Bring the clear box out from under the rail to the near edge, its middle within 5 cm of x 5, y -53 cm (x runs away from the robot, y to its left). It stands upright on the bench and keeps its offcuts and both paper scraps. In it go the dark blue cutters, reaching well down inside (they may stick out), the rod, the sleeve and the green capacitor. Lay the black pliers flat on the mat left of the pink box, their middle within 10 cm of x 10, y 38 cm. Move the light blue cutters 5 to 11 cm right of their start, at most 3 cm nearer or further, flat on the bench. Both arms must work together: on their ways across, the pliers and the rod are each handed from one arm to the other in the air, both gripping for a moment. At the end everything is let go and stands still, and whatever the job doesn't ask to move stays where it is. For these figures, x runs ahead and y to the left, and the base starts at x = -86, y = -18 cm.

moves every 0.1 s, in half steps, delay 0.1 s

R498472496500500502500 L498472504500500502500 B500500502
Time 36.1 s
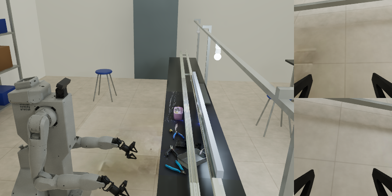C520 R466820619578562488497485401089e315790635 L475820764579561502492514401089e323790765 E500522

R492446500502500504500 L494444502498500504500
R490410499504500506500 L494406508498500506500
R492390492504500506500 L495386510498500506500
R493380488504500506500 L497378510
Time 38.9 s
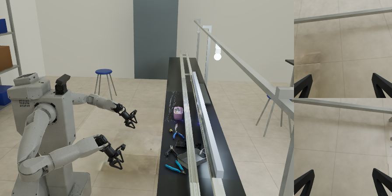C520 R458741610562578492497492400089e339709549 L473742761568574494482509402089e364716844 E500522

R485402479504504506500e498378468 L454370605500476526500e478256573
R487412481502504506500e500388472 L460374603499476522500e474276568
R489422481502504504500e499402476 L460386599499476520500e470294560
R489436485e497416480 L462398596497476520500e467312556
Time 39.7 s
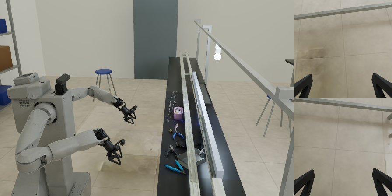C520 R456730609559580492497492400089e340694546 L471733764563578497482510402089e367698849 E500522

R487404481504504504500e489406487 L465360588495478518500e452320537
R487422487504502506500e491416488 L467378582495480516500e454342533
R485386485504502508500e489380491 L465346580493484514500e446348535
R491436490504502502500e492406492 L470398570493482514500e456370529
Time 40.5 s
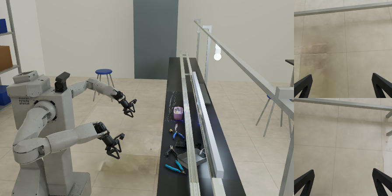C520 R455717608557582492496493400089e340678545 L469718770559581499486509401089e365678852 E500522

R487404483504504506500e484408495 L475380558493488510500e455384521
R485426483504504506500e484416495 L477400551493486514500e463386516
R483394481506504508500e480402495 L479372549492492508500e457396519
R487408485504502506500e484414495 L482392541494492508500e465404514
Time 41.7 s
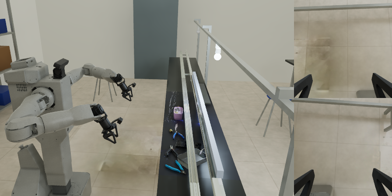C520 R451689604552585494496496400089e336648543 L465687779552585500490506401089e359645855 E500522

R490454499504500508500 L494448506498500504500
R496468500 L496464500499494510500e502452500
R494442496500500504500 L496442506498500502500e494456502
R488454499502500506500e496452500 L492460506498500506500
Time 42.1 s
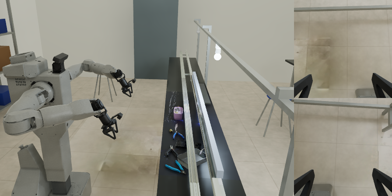C520 R451682603550586495495497400089e336638543 L465677779552586499490505401089e358636855 E500522

R494470500e498458500 L490488507499496510500
R496492502 L490508505499492514500
R486472499503500510500 L492458506498500506500
R484472499503500510500 L496444504498500504500
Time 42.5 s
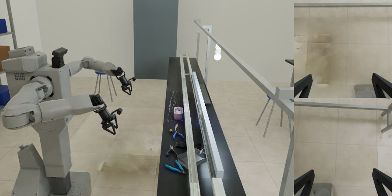C520 R449677602547588495495497400089e335628543 L463674781547589500491504400089e358627855 E500522

R498466500 L500456502498496506500
R496436496502500504500 L496438506498500502500
R490452497502500508500e496448500 L494454506498500506500
R496472498e496454500 L496464502498496508500e504452498
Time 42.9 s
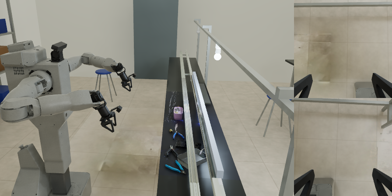C520 R449668602546589495495498400089e335620543 L463666782546589499491504401089e358619855 E500522

R492454494502500504500 L494440504498500502500e494456502
R482482499505500510500 L492458504498498506500
R490486501 L488486505499494514500
R492444496502500506500 L489458511498500506500
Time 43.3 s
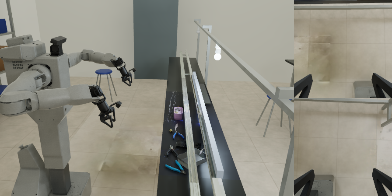C520 R448661601545589496494499400089e334612543 L463656782545589498491503400089e358611855 E500522

R490450499502500506500 L496444506498500504500
R496470502 L502450502498494506500e504452498
R496462498500500502500 L496438506498498502500e494456500
R490474501502500506500 L488466507498498508500
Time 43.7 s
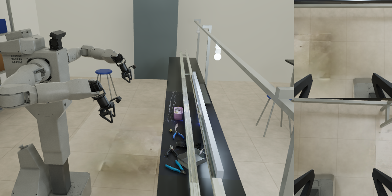C520 R448654600544590496494499400089e334602543 L463647783544590498491502400089e357601855 E500522

R494484502 L486490505499498512500
R496494502 L492496502501494514500
R490474501502500506500 L496444506498498504500
R490472503 L498442502498500502500
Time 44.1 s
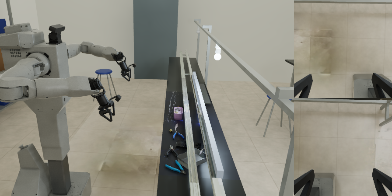C520 R447652598541591496493499400089e333592543 L461645785538592499492503400089e357592855 E500522

R496480504 L500456498498496506500e504456496
R496492504 L496472500498496508500e506462496
R492500504 L490490503499496510500e504462496
R492500508 L488498503499498510500
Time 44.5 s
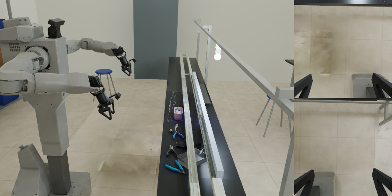C520 R447648598542591496493499400089e333585543 L462634785539592498493501400089e357584855 E500522

R496494508e504480504 L490496501500498508500
R498504506e502494502 L496486500
R494516502e502488502 L498478500
R488532501 L498480500498500502500
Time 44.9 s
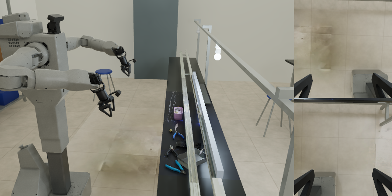C520 R448644599542591497493500400089e334580543 L461635786536593499493502400089e357580855 E500522

R494520500 L498486500
R508492502e500500502 L498488498e498498500
R506494502e500508502 L498496500e496508500
R494516500 L494508500
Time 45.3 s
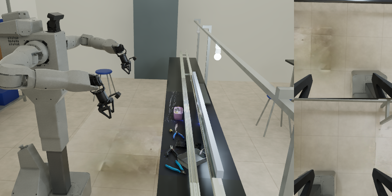C520 R449643599544590498493501400089e334579544 L462628785538592498493501400089e357577855 E500522

R484534501 L488522501500498508500
R492518500 L490516501500498506500
R506488502e500504500 Le498502500
R512478501e500508500 L504490498e498510500
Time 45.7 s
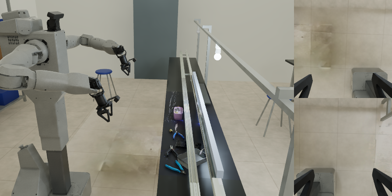C520 R446649599540592497493500400089e334579544 L460632786535594499493501400089e357577855 E500522

Re498510500 Le496512500
R494510500e498512500 L496508498e496514502
R496508500e498512500 L498506498e496512502
Re498510500 Le496512502
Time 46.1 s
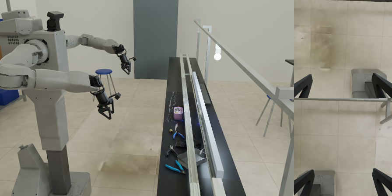C520 R446649599540592497493500400089e334579544 L460632786535594499494501400089e357577855 E500522

Le496512502
R502496500 Le496512502
R502496500 Le496512502
Le496512502
Le496512502
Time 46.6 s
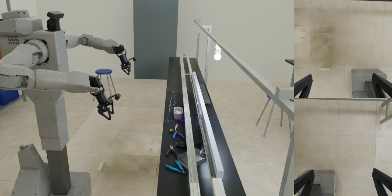C520 R446649599540591497493500400089e334579544 L460632786535594499494501400089e358577855 E500522

Le494512502
Le494512502
B505500500
B510501500
B515502500
B518502499
B519503499
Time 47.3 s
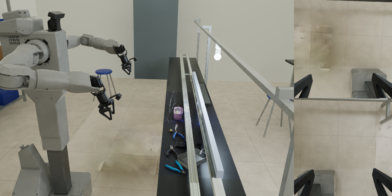C520 R449649599540591497493500400089e337579544 L463632786535594499494501400089e360577855 E500522

B519503499
B519504500
B519504500
B519504500
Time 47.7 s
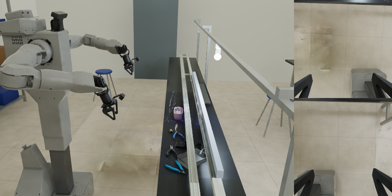C520 R453649599540591497493500400089e341579544 L467632786535594499494501400089e364577855 E500522

B519504499
B519504499
B519504499
B519504500
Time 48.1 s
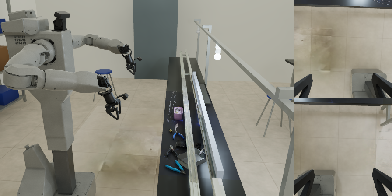C520 R458649599540591497493500400089e346579544 L472632786535594499494501400089e369577855 E500522

B519503500
B519503500
B519503500
B519504499
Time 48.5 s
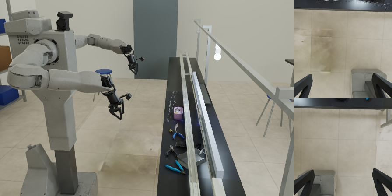C520 R462649599540591497493500400089e350579545 L477632786535594499494501400089e374577855 E500522

B519504499
B519504499
B519504499
B520504499
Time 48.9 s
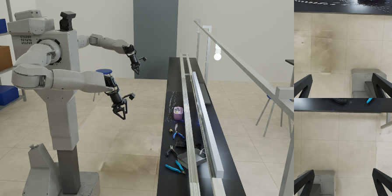C520 R467649600540591497493500400089e355579545 L482632787535594499494501400089e379577856 E500522

B520504499
B520504500
B519504500
B519503499
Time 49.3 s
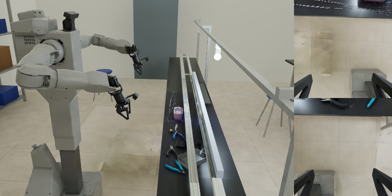C520 R473649600540591497493500400089e360579545 L487632787535594499494501400089e385577856 E500522

B519503499
B519503499
B519504499
B519504499
